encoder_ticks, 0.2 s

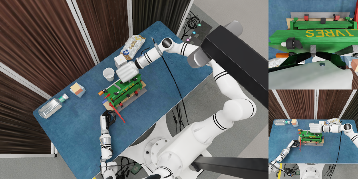R joints 68 -83 49 -48 162 49 73, 483 -16 226, 11 0 -99, 2 100 0, 8, tips -10 83 126, -8 117 132, -15 88 81, -33 87 76, -52 92 73. L joints -24 -111 -19 -36 -59 -61 -270, 395 142 82, -3 -100 0, 99 -3 -10, 0, tips -8 90 131, -5 113 139, 6 89 89, 23 90 84, 42 97 82. Camera 139 207 1201, 26 -21 -94, -64 -77 0
2818,1101,2611,1507,3888,2611,2875,8,-10,83,126,-8,117,132,-15,88,81,-33,87,76,-52,92,73,1776,783,1827,1638,1381,1356,-1022,0,-8,90,131,-5,113,139,6,89,89,23,90,84,42,97,82

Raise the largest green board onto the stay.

2875,1071,2603,1654,3900,2714,2901,0,-10,83,126,-8,117,132,-15,88,81,-33,87,76,-52,92,73,1776,783,1827,1638,1381,1356,-1022,0,-8,89,131,-5,112,139,6,89,89,23,90,84,42,97,82
